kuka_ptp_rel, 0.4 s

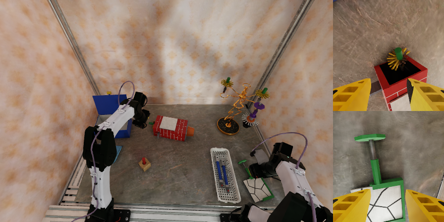R joints -32 69 41 -45 -4 -42, 210 -422 83, 28 -10 -95, 17 -97 15, 45. L joints -9 119 104 -53 2 -82, 477 188 130, 36 -12 -93, 86 -34 38, 47. Camera -86 24 823, 69 3 -72, 4 -100 -1

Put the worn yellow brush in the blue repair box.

R: GRIP(45.4)
L: PTP_REL {A1 -0.81, A2 3.58, A3 2.85, A4 0.34, A5 -0.95, A6 -4.01}
L: GRIP(45.4)
